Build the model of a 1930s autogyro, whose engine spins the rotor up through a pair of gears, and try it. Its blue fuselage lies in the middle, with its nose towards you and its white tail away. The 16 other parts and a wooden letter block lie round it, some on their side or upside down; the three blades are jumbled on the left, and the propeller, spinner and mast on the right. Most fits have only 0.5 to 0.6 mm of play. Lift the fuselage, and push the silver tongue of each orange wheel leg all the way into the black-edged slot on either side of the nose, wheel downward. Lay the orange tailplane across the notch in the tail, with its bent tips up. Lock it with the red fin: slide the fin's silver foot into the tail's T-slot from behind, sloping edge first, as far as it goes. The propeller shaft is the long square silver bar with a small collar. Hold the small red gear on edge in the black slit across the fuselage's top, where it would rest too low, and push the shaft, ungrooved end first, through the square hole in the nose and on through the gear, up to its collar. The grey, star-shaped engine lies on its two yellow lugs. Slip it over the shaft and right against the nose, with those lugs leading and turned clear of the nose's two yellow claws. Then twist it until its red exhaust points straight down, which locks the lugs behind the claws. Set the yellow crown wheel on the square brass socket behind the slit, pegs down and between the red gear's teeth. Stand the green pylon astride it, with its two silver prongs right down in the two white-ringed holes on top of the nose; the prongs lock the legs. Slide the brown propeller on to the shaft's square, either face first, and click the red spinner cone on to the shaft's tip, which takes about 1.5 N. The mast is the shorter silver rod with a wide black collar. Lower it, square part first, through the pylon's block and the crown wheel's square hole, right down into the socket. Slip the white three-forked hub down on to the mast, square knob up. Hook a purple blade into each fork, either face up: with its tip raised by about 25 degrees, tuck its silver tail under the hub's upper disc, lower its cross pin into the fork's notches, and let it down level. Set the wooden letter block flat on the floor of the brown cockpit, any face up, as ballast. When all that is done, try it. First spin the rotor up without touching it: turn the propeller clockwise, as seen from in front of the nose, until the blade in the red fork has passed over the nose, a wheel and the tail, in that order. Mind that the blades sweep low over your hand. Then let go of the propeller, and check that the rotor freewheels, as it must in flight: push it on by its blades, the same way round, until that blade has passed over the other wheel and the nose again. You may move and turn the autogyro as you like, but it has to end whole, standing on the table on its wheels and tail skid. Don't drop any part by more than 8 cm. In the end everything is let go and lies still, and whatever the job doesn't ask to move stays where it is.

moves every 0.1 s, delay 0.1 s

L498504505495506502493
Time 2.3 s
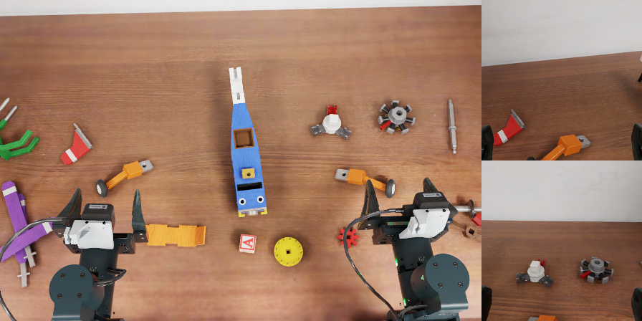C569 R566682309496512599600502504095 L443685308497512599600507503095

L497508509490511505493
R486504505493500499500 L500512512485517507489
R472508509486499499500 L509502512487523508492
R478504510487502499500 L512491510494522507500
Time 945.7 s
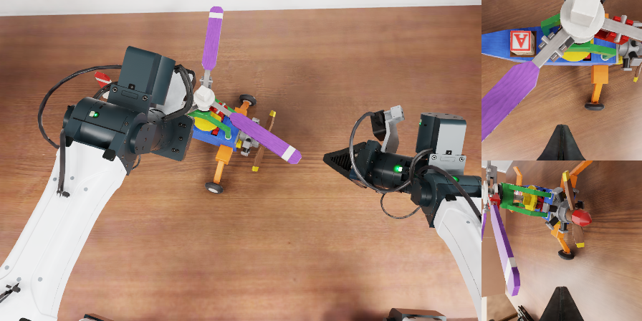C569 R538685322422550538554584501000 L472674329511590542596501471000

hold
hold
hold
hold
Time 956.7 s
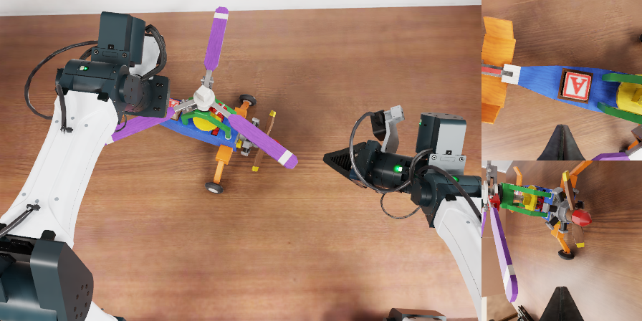C569 R538685322422550538554584501000 L459686348504591542599501488000

L507500473501503500500
L512489468503505499500
L518482469505506499500
L522485473505508499500
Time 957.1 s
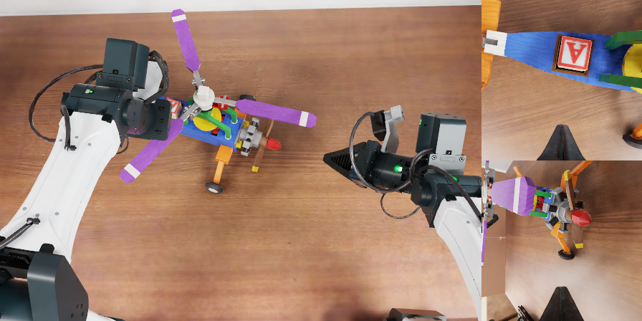C569 R538685322422550538554584501000 L460689340504592539599501486000

L522488476504508499500
L519490482503507499500
L518490485503506499500
L517490488503506499500
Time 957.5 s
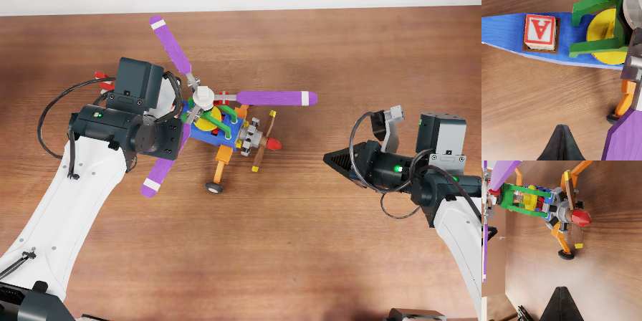C569 R538685322422550538554584501000 L467688333508591540598501478000

L518490488502506499500
L515480490503505499500
L512471491503504499500
L508458495503502499500
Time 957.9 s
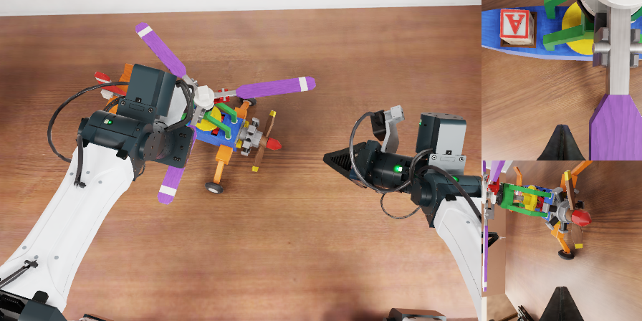C569 R538685322422550538554584501000 L470688328509593537596501473000

L507446502506501498500
L507454506508501498500
L506470504507501498500
L505481500504501499500
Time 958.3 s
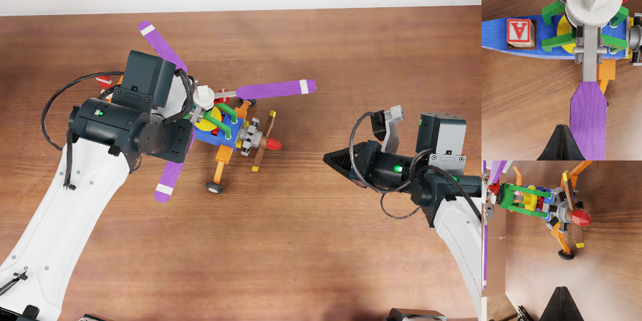C569 R538685322422550538554584501000 L471679329510592538596501472000

L504483500504501499500
L504482501504501499500
L504482502505501498500
L503485501504500499500
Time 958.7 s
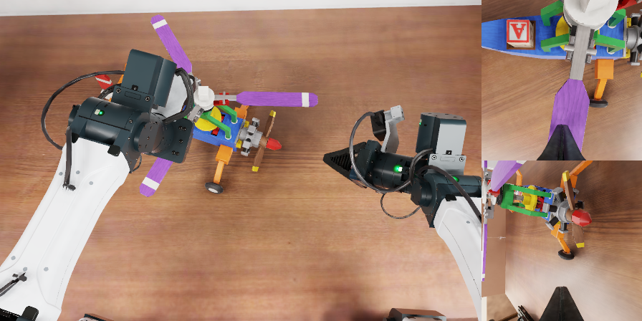C569 R538685322422550538554584501000 L472677329510592539596501472000

L502490500503500499500
L501494500
L500497500
hold
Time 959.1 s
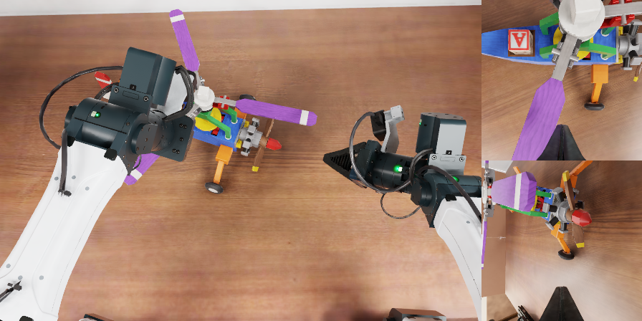C569 R538685322422550538554584501000 L472674329511590541596501471000

hold
hold
hold
hold
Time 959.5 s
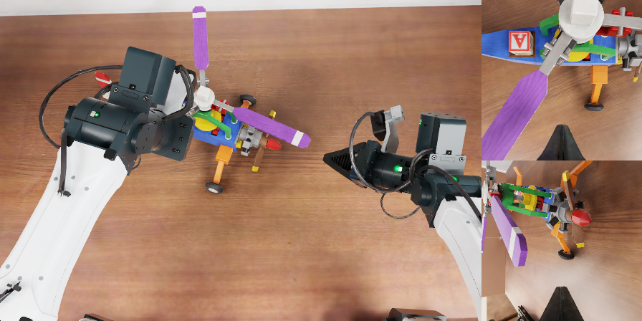C569 R538685322422550538554584501000 L472674329512590541596501471000

hold
hold
hold
hold
